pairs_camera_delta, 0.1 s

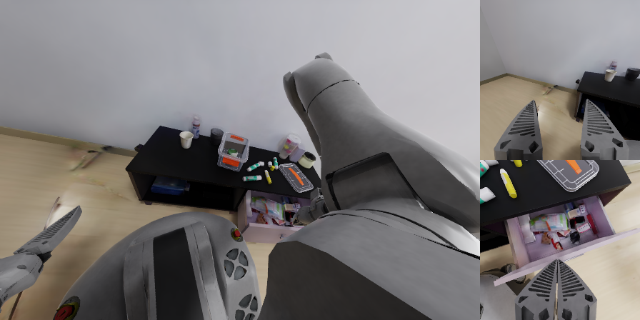R 257 292 627, -16 56 81, 92 37 -8, 0. L -475 140 314, -52 -38 77, 85 -13 51, 119. Base. Head -31 47. Camera 873, 28 -70 -66

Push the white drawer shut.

R: position x=+9 y=+16 z=-1 rotation rx=+0.0 ry=+0.6 rz=+0.0 | L: position x=+0 y=+0 z=+0 | head pan=+0.1 tilt=-0.1
